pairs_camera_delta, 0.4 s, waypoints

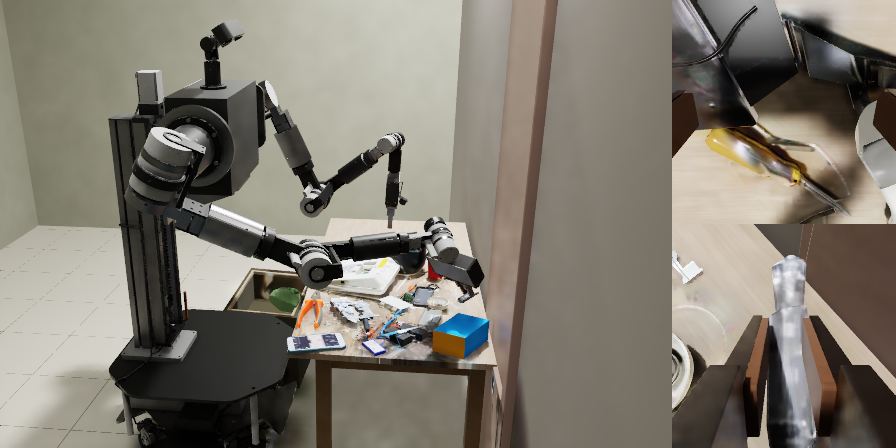R 373 191 1888, 41 63 66, 70 24 -67, 14. L 193 -10 2367, -4 94 33, -11 33 -94, 74. Camera 913, 0 -94 -34

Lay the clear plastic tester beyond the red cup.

R: position x=+0 y=+21 z=+7 rotation rx=+0.0 ry=+0.0 rz=+0.1 grip=-4
